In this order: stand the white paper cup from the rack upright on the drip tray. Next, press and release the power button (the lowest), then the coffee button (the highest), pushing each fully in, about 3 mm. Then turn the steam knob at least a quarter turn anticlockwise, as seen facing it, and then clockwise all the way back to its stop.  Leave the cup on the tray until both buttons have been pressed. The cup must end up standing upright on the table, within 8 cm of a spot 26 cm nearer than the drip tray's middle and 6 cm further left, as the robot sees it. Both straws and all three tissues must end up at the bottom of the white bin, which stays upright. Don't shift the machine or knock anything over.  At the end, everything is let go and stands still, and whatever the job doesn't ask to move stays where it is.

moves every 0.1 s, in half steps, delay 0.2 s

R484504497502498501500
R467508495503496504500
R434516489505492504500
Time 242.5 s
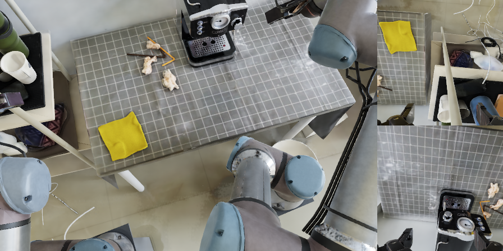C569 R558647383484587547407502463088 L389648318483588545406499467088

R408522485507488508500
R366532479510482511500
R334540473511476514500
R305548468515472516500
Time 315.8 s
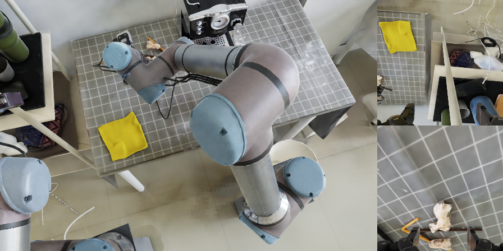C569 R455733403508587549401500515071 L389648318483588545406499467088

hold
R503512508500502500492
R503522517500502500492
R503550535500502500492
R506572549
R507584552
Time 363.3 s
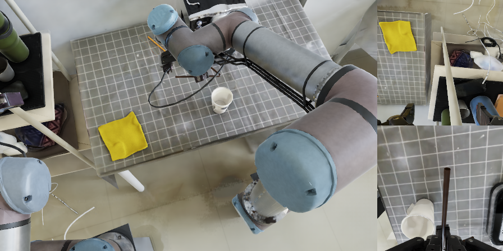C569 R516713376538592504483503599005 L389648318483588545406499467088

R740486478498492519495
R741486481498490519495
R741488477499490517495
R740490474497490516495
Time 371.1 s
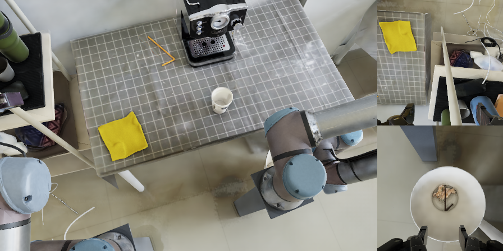C569 R638809331500600500464500593049 L389648318483588545406499467088

R482258500
R475260510502500496500
R460266534503500495500
R448270555504500491500
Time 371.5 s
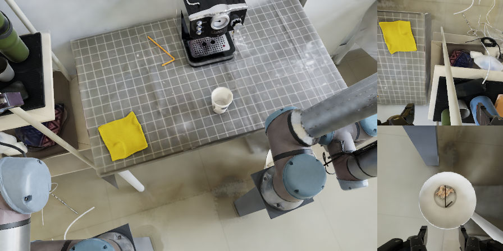C569 R639779330500600500464500593049 L389648318483588545406499467088

R432286583506500487500
R418298607507500486500
R397324629509498482500
R383344646509498480500
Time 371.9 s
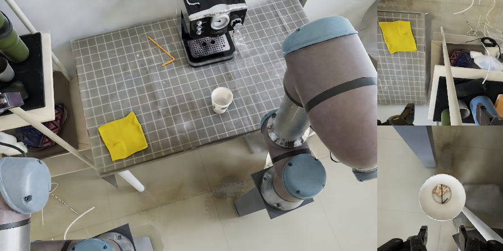C569 R635755334503600501464500593049 L389648318483588545406499467088

R357368643508498477500
R337384640509498476500
R312404622509498476500
R298418606512498475500
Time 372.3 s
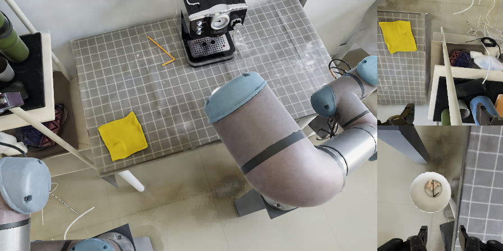C569 R620733352511599505463500593049 L389648318483588545406499467088

R281434585512498475500
R273446570512500475500
R265458553511500476500
R260468540511500476500
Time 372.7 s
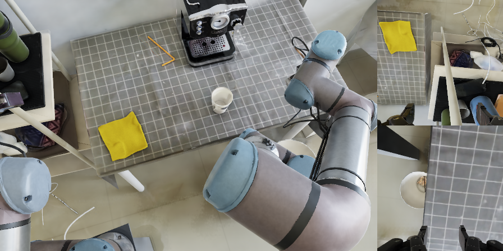C569 R597722366522597508463500593049 L389648318483588545406499467088

R256474529511498476500
R255480522511498476500
R253484516511498476500
R252486514511498476500
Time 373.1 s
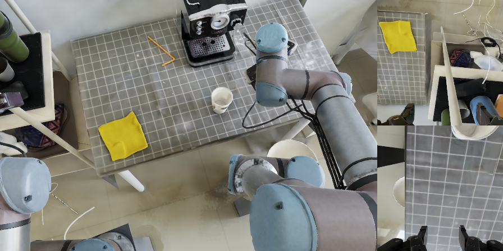C569 R568718372531594512463500593049 L389648318483588545406499467088

R251490513511498476500
R251490513511498476500
R251498522511498476500
R254504530511498476500
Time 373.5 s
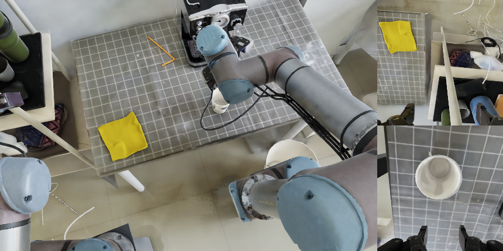C569 R539716374540590516462500593049 L389648318483588545406499467088

R259520548512498475500
R264532564512498475500
R277550585512498475500
R288564603512498475500
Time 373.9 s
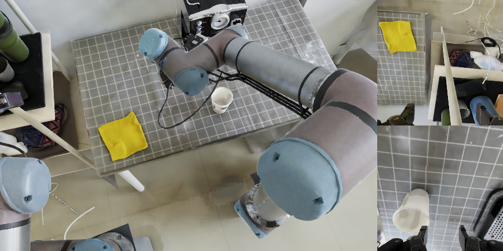C569 R513716377548586520462500592049 L389648318483588545406499467088

R306578621511498476500
R324588634509498476500
R353588630508498477500
R377584621507498481500
